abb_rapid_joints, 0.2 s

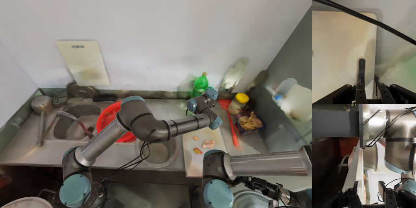R joints -13 -46 110 -65 -82 -90, 121 -540 31, 37 93 0, 0 0 100, 46. L joints 29 -33 51 -108 -90 25, 512 -361 24, 0 0 -100, 100 6 0, 21. Camera -111 -42 928, 66 2 -75, 3 -100 1
T_ROB_R: MoveAbsJ [-13.5,-45.9,110.5,-64.8,-81.5,-89.9], vmax, fine, tool0;
T_ROB_R: g_MoveTo 46.0;
T_ROB_L: MoveAbsJ [28.5,-32.9,51.2,-108.3,-90.1,25.1], vmax, fine, tool0;
T_ROB_L: g_MoveTo 21.4;

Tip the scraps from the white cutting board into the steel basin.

T_ROB_R: MoveAbsJ [-13.5,-45.0,110.4,-65.6,-81.5,-89.9], vmax, fine, tool0;
T_ROB_R: g_MoveTo 45.5;
T_ROB_L: MoveAbsJ [28.3,-32.7,50.9,-108.2,-90.1,24.8], vmax, fine, tool0;
T_ROB_L: g_MoveTo 0.0;
